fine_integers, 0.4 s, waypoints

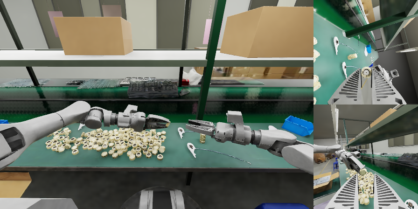R 259 -138 210, 43 90 -7, 89 -44 -12, 43. L 295 -20 190, 17 -96 -22, -21 -26 94, 29. Base. Camera -242 26 576, 89 0 -46, 0 -100 0
25949,-13769,20960,-16257,-8940,-14073,4311,29496,-2036,19041,18052,-673,3030,2882,0,0,0

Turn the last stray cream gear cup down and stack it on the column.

23387,-10121,22685,-13624,-8188,-15009,4435,28248,96,22335,15859,1555,2042,0,-6,1,-2
